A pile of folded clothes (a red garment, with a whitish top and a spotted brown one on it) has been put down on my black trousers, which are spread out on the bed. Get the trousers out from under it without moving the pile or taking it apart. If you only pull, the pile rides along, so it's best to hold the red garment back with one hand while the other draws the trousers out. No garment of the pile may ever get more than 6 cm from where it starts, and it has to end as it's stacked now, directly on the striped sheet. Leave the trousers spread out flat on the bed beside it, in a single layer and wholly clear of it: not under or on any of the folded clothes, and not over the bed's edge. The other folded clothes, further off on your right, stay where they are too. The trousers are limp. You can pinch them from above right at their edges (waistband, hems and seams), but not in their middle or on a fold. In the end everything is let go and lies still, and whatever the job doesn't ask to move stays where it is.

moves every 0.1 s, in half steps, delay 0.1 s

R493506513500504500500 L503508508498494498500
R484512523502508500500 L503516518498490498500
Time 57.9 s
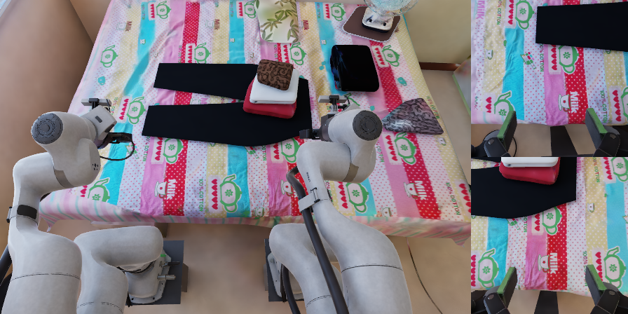C562 R576702380499588547600500502090e563656231 L402702376501589545600498502091e421655229

R467522547504514500500 L508528533494480494500
R455532563504520500500 L511540547492472495500
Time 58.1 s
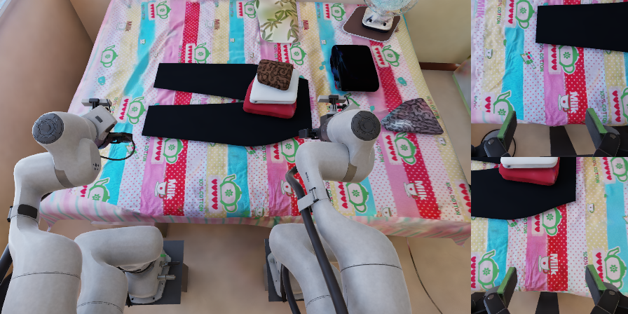C562 R576702382500588548600499501090e563655231 L402703377500589545600498504091e422655229

R445540576504524500500 L512548559489466493500
R456534561500518500500 L510538549491474493500
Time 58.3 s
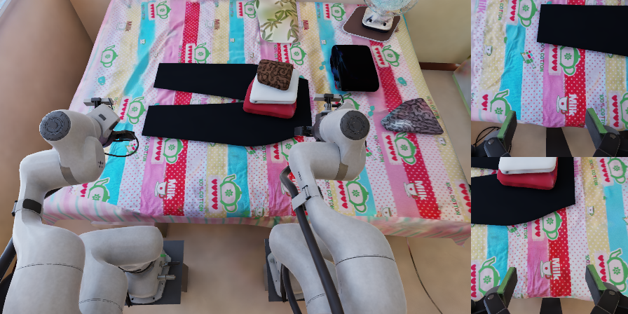C562 R572704386503587550600499496090e562652234 L403706379498590543599497510091e422652232

R459534565500520502500 L510538553491472493500
R459532569502522502500 L510534557491470491500
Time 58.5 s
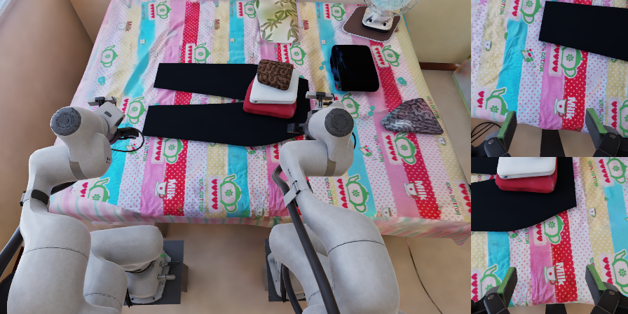C562 R569707390506586550600498492090e561648238 L404710382497591541599496517091e423648237

R456532579504526502500 L513534563491466491500
R467524565502520502500 L510524553493472492500
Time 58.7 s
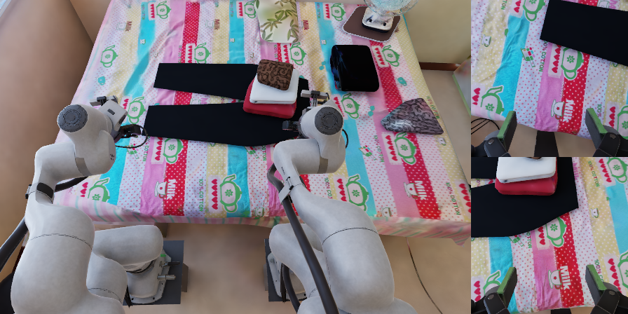C562 R565710394508586551599498487090e559645243 L404713385495592539597495523091e424645241

R467526569502522502500 L510528557491472493495
R466526577502524502500 L513530561491470491495
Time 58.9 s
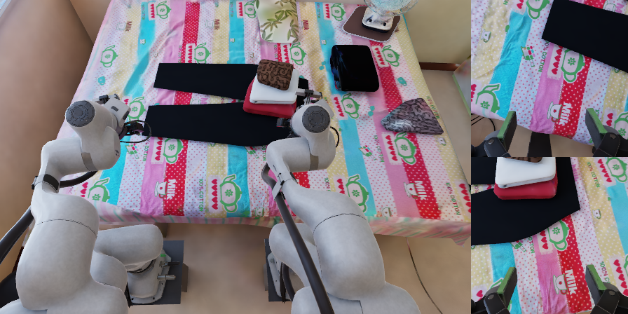C562 R562712398511585551598498482090e557642247 L405716388494593537595494530091e425641246

R458528585502526502500 L515536567491466491495
R467522571502520500500 L512528557493474490500
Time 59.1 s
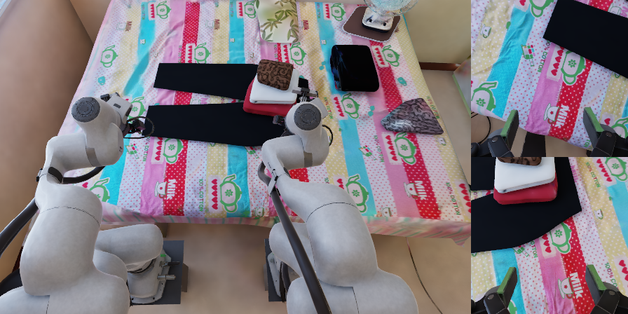C562 R559714402513585552597499477090e554639253 L406719391493593535593493537086e426639251

R467526575502520500500 L513530561491472491494
R466526581502522500500 L513532563491470491494
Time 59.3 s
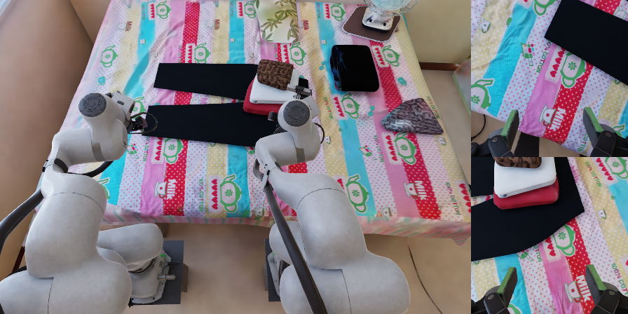C562 R556717406515584551596500472090e551637259 L406722394492594533590493543085e427636257

R458530589504524498500 L515536571491466491494
R467522575502520498500 L514528559493474492500
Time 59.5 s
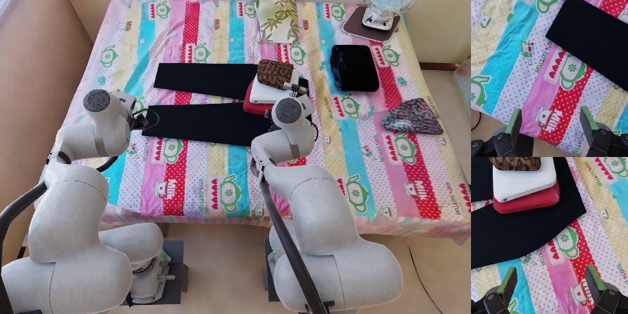C562 R553719410518584551595499467090e548635264 L407724397492595530587492549079e427634262

R464526577504520500500 L515532563493472490493
R462526581504520500500 L515534563493470490494
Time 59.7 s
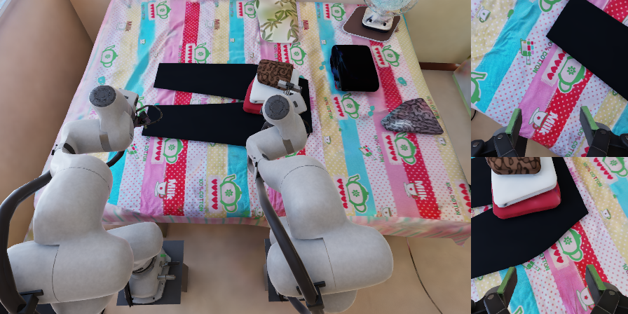C562 R550721414521583551593499463090e545633271 L408727400491596528583492555078e427632268

R456530589506522500500 L515538569493466490495
R463522575504518500500 L512530559493474492500
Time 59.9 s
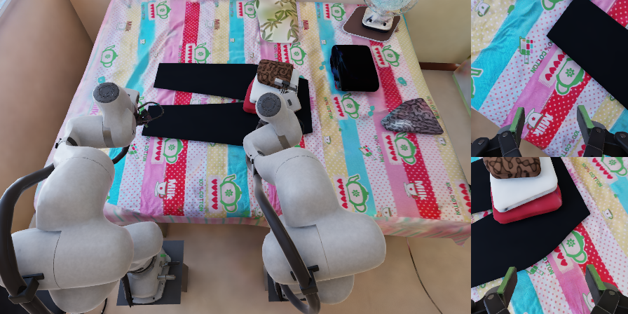C562 R547723419525583551591499458090e543633276 L409730403491596526579491561072e426631274

R462524577504518502500 L513532561493472492494
R460524581506520502500 L511536563493470492494
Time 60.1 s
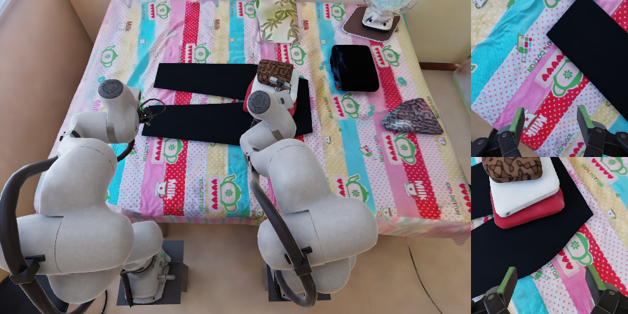C562 R544726423527582550589498454090e541632283 L410733406492597523575491566072e426630279

R454530588506522500500 L511540569492468495495
R465522571504518500500 L508532560494474496500
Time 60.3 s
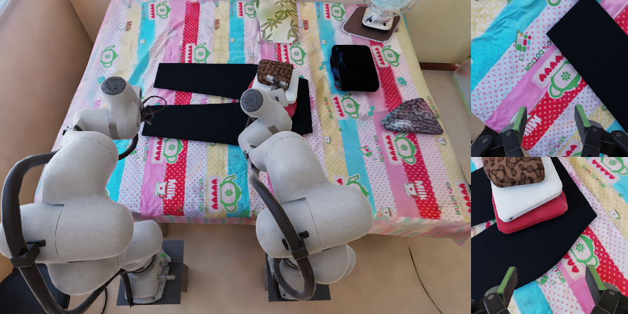C562 R541728428530580551587499450090e541632289 L411735409492598521569490571067e425629285

R463522575504518502500 L509536562494474494493
R466530563500518500500 L509540562494472494494
